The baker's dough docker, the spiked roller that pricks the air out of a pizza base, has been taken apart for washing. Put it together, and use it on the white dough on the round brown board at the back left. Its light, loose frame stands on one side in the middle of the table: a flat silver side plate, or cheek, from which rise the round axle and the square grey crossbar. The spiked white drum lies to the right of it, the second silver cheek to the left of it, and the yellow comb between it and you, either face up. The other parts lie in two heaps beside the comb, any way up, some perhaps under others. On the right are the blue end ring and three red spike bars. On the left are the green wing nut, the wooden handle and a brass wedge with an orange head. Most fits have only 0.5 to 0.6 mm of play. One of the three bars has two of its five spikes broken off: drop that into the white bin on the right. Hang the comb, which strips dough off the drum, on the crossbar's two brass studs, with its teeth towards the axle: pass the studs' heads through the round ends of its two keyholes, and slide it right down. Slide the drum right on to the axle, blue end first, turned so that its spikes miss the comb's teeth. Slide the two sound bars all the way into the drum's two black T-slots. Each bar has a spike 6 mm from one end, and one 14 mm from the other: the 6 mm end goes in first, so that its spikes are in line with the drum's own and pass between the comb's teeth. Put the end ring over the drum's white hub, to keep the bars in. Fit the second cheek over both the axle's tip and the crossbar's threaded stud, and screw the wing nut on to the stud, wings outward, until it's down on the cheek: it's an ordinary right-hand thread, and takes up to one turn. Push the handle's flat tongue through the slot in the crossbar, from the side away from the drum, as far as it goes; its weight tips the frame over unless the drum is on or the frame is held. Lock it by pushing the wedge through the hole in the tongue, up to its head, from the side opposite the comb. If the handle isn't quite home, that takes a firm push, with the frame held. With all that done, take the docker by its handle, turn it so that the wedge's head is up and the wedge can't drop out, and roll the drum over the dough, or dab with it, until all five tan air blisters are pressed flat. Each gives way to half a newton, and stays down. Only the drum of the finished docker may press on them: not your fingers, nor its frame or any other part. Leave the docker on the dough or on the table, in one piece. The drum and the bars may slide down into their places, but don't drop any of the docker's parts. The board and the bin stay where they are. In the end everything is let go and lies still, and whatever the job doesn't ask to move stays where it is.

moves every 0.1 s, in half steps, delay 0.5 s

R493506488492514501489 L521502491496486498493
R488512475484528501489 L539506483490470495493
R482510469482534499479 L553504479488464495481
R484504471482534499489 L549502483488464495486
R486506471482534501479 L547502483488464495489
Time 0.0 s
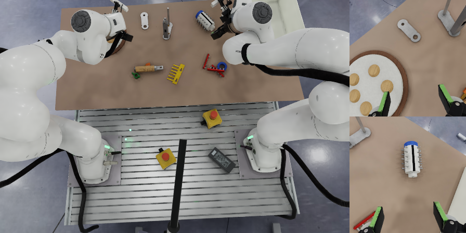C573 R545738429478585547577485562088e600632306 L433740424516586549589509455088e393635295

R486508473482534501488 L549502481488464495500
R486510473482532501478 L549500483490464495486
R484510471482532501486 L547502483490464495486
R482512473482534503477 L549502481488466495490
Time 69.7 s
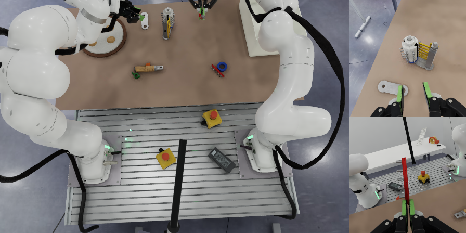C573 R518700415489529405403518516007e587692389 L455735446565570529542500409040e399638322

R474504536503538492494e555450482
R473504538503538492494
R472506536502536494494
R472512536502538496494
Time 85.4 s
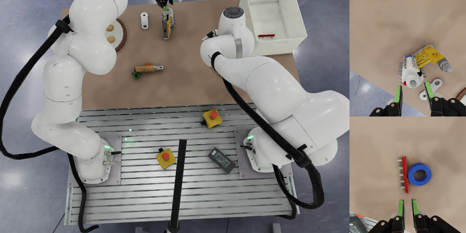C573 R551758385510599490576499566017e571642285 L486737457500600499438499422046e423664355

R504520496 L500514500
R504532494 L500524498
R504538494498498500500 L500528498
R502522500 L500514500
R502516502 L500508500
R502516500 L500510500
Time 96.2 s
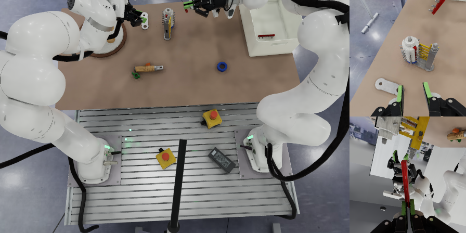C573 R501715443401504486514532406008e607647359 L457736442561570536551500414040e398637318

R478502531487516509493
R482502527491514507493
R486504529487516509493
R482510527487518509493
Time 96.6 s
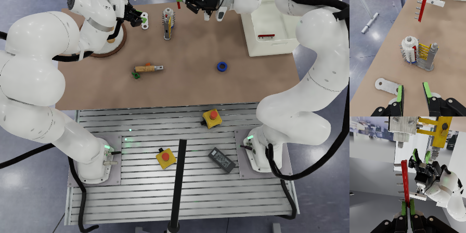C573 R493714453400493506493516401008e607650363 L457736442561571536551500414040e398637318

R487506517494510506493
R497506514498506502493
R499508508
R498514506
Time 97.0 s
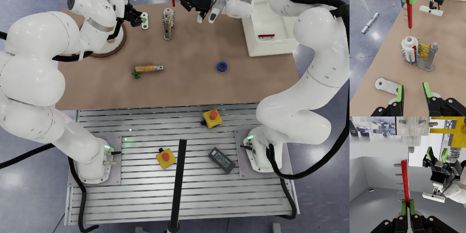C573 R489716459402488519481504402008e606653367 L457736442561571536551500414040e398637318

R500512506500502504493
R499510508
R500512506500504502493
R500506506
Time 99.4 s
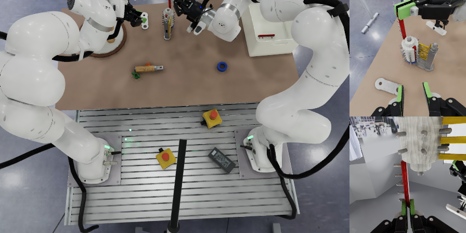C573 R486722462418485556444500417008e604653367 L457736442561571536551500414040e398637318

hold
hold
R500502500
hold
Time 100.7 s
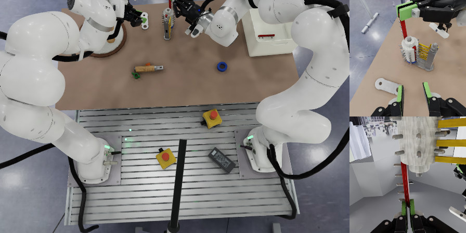C573 R487723462420485558442499419008e603652366 L457736442561571536551500414040e398637318

R500504500
R498504500
R498506500
R498506500
R500504502
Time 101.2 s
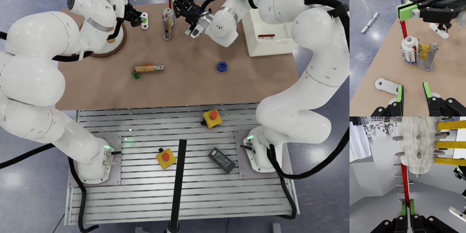C573 R487723462420485558442499419008e603652366 L457736442561571536551500414040e398637318

hold
hold
hold
hold
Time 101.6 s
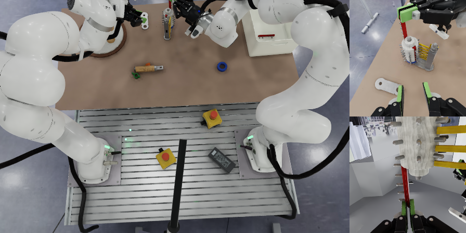C573 R487724462420485558442499419008e603653367 L457736442561571536551500414040e398637318

R498510500
R500520500
R500522500
R500512502
R498506502
R500510500
R500516500
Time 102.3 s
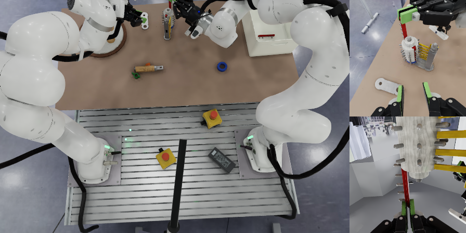C573 R486726462420485558442499419008e603654368 L457736442561571536551500414040e398637318

R500516500
R500510500
R500504500500498500514
R500500500500498500509
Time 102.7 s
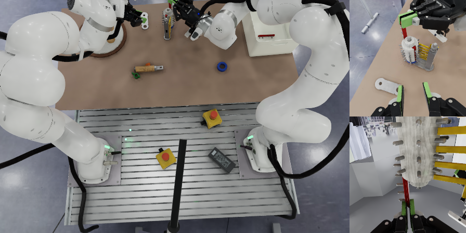C573 R486729462420485558442500419008e604656370 L457736442561571536551500414040e398637318

R500498502500498500509
hold
hold
hold
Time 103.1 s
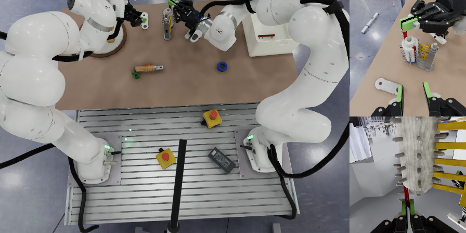C573 R487731462420485558442500419008e604657371 L457736442561571536551500414040e398637318

hold
hold
hold
hold
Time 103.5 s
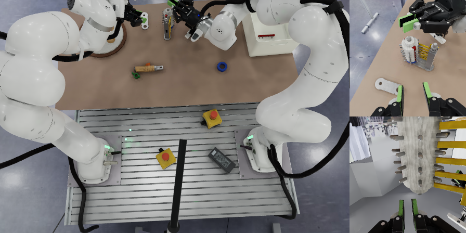C573 R487731462419485557442500418017e604657371 L457736442561571536551500414040e398637318

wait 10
R504474494500500496508 L499508510492488503500
R511448489498498494508 L497514522484476507500
R520452477497494480506 L498518530479472513510
R526478470498492470500 L500514530479472511510
R526496470498490468500 L496512528479472511506
R524496471500488470500 L496512528481472511500
R522500471498488468500 L496516530481472513500
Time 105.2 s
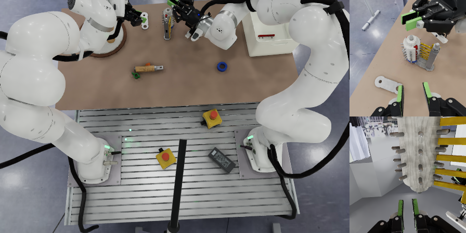C573 R487725461418489556444502417025e603652365 L456737444555575537560495420042e399637319

R522500469498490470500 L496516530479472513500
R522502469498490470510 L496514528479472511500
R522502467498488468510 L494512530479472511500
R524504469498488468508 L498516526481472511500
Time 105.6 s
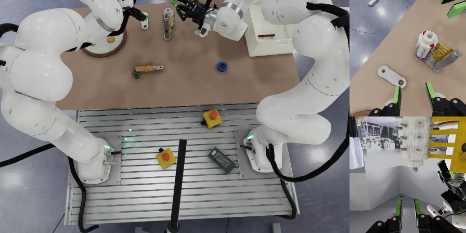C573 R492723455414509549452514413025e599642352 L456740450541584536576490436050e403639324

R522504469498488468500 L498518526479472513500
R524508467498490468500 L496516526479474511500
R524508469498490468500 L496516528479474511500
R522508467498490470500 L496516526481472511500
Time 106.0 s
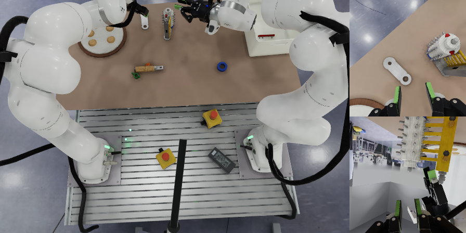C573 R496724450414526544462522410035e594637341 L455743454530590531587488453050e407641329

R522510469498490470500 L501520522481472513500
R524510469498490468511 L499518520481472513500
R526510470498490468511 L497520522479474511500
R524510467496488468508 L499524520479474511500
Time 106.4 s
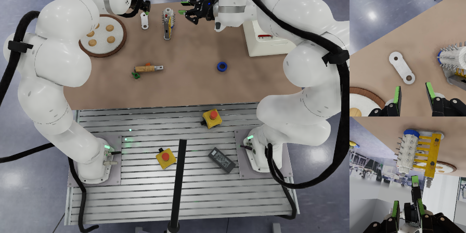C573 R501725444419546537475530408035e588635330 L454746459518596522596488473050e412646336

R524512469496488468500 L501526518479472511500
R526512472496490466500 L503542514486480507500
R526512470498492466500 L503556510492490503500
R526514468498490468500e482506465 L502540504
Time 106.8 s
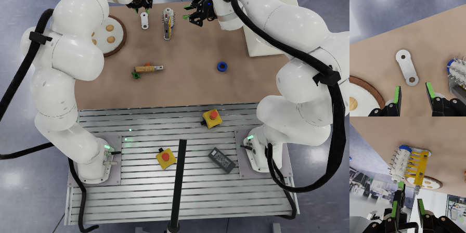C573 R505726438431566530491534406046e582634319 L453751463505600508600495498050e419654346

R526514470498490468500e484506471 L504512502
R526514472496490468510 L504490500
R526512472498490468510
R524512469498490468508
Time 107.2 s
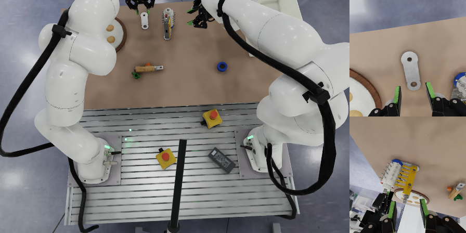C573 R510728432446581525507534406046e577635312 L452761465500600500599501510050e423660352

R526514472498492468500
R528514472498492466500
R526512474498492468500
R526514472498492468500
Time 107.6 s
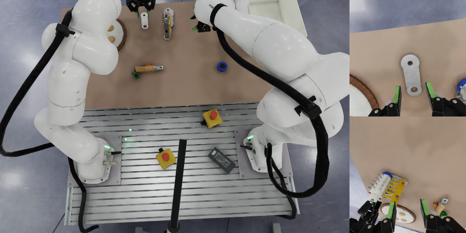C573 R514730427462590521521530407056e573636306 L453761465500600500599500511049e423662353

R526514474498490468500
R528514474498490466509
R526514474498490466509
R532518470498490466507
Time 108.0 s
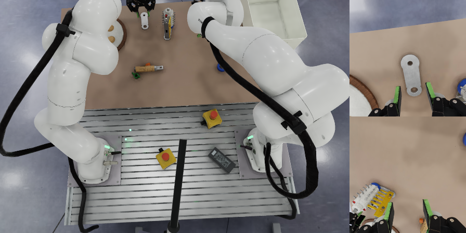C573 R519733421483597519534524409056e568639300 L453761465500600500599500510050e423662353

R534520464498490464500
R541526459500492468500
R543530455500494472500
R547536451499496484500
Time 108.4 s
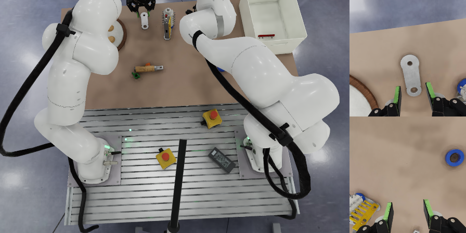C573 R524736416504598518546514412065e562643295 L453761465500600500599500510050e423662353

R547536451500500494500
R543532457500500500500
R543534459e522504463
R539536462
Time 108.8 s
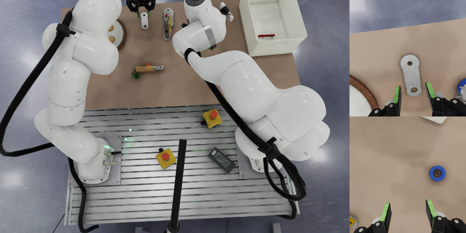C573 R531740408525595518554502416065e558647288 L453761465500600500599500510050e423662353

R536534468
R526524478
R517520489
R516524495
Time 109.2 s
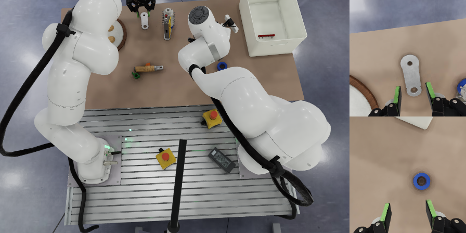C573 R539747399529594518554500416065e560650280 L453761465500600500599500510050e423662353

R516526499
R510524499
R508518499
R508516499
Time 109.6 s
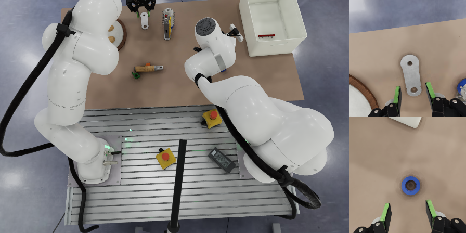C573 R544752395528594519554500416065e562650276 L453761465500600500599500510049e423662353

R510516499
R508518499
R508516499
R504510498
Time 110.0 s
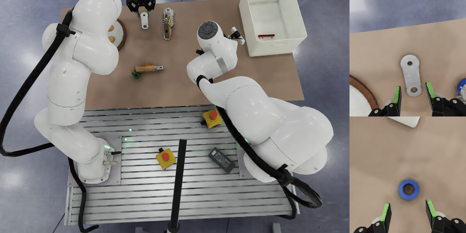C573 R546756395528594519554500416065e562650277 L453761465500600500599500510050e423662353

R504504498
R502502498
R502502498
R502502498
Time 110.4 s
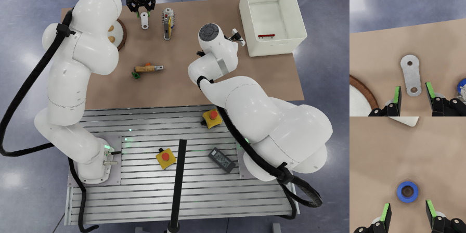C573 R548759394528594519554500416065e562649278 L453761465500600500599500510050e423662353

R502504498
R504502498
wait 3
R506518504 L500518500
R510530507 L500532500
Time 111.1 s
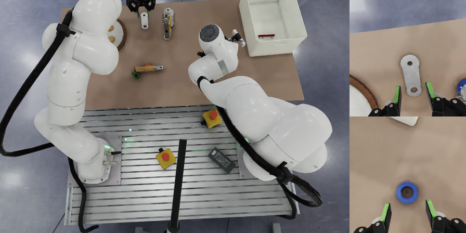C573 R548759394528594518554500416065e562649279 L453761465500600500599500510050e424662353

R511536511 L500538500
R504520506 L500520500
R502514504 L500512498
R502514502 L500514500
R506518504 L502518500
R504518504 L502516500
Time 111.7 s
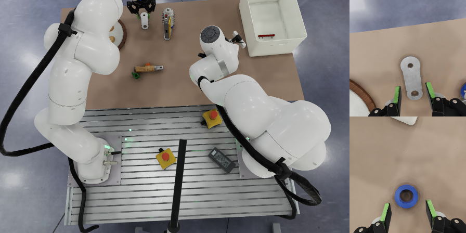C573 R550764395528594518554500416065e561649281 L453766465499600499599501510050e424663354

R502516504 L502514500
R502510502 L500508500
R502508502 L500510500
R502510502 L500510500
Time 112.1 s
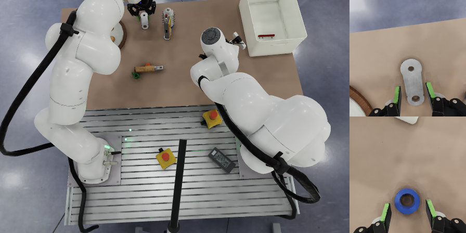C573 R551767396528594518554500416065e559648284 L453769465499600499599501510050e425664355

R500508502 L500508500
R500504502 L502504500
R498500500502500498460 L502500500500500498460
R498500500502500498460 L502500500500500500460
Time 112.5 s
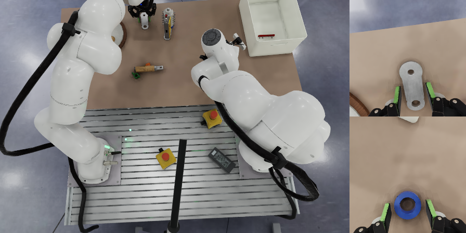C573 R551769396528594518554500416065e559648286 L453771465499600500599501510050e425665355

R500500500500500500460 L500500500500500500460
R500500500500500500460 L500500498500500500464
R500500500500500500460 L498500500500500500465
R500500500500500500460 L498500500500500500465
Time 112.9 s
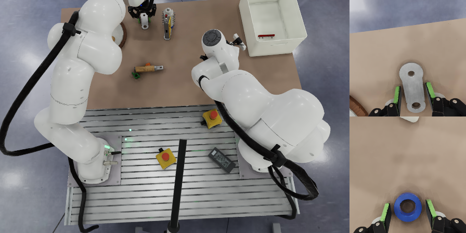C573 R551770397528594518554500416063e558648286 L453772465500600500599500510046e425665356

R500500500500500500460
hold
hold
hold
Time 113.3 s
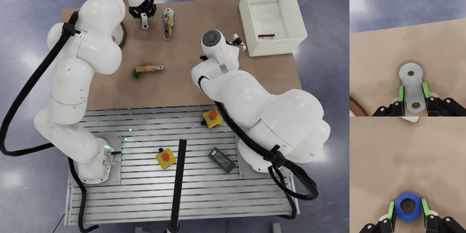C573 R551770397529594518554500416048e558648286 L453772465500600500599500510035e425665356

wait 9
R491460507500494500490 L495464488
R481418517500488500490 L490428475500502500490
R468416526500482500490 L479422455500506500490
R464444530500476498490 L474450442500506502490
R465466538500474498490 L472478440500506500490
R459464541498476500490 L473470446502508500490
R455464541498476500490 L467458446500508500490
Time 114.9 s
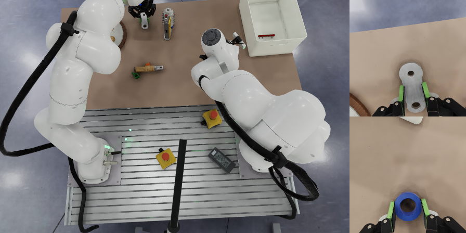C573 R549762399527594520558501418048e560647285 L452765463500600500600500509035e423662353

R457468539498476500490 L467462446500508500490
R457472539500474500490 L467462452500508500490
R457474541500474500490 L465458456500506500490
R457474541500474500490 L463454457500506500490
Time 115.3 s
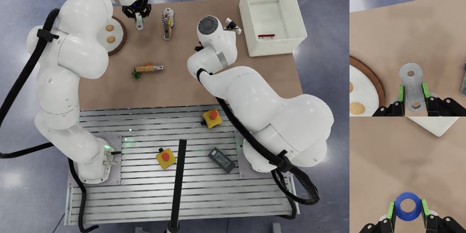C573 R541752406524594525572501430048e562646285 L447756452500600500600500504035e417651343

R453474543500474498490 L465450480500508500490
R451474545500472498490 L468446506500508500490
R455478541498476500490 L473448518498506500490
R457480541498476500490 L488460537498506500490
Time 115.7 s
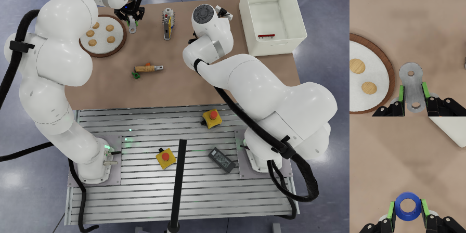C573 R532746414518594529584501445048e563643292 L440748442500600500600500499035e409643333

R455482541500474500490 L502470558500508500490
R451482541500474500490 L507476571498508500490
R451482543500474500490 L505486542
R449482549498474500490 L501492512
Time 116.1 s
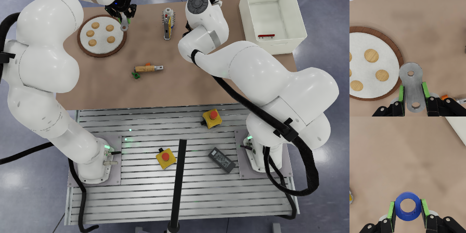C573 R522740424512594532593500464048e565640302 L433736441501600500600499493035e405641330

R449484547500476500490 L500498496
R449488547498476498490
R445490545500474498490
R445492545498474500490
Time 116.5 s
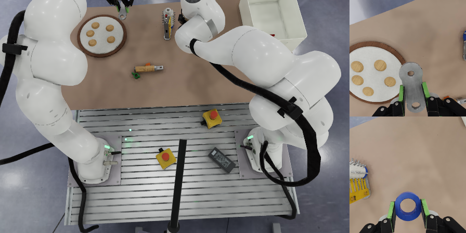C573 R513736431507594534598500480048e566639311 L434732451500600500599500488035e408643334

R447498545498474500490
R445502547498472498490
R449502543498474498490
R456510535498478500490
